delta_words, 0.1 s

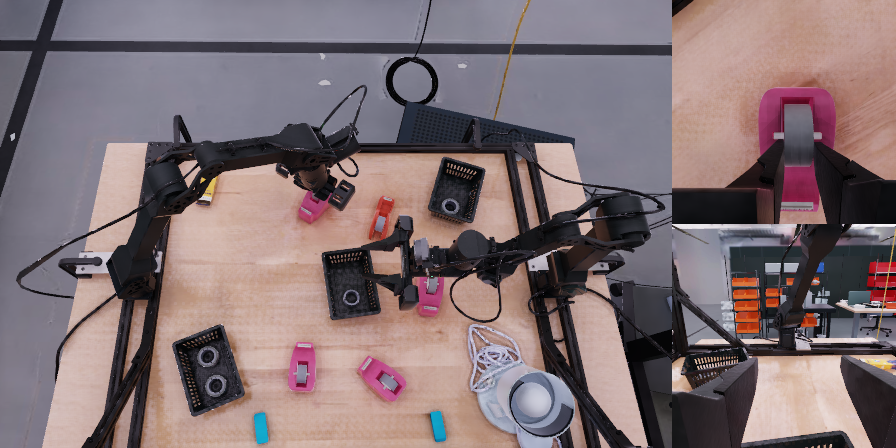R 84 871 300, -100 -4 -1, -1 0 100, 50. L -16 994 517, 9 98 15, 84 0 -55, 18. Camera 1060, 2 92 40, 100 -3 0

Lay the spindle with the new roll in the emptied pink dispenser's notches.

L down 4 tipaway 0 close 18
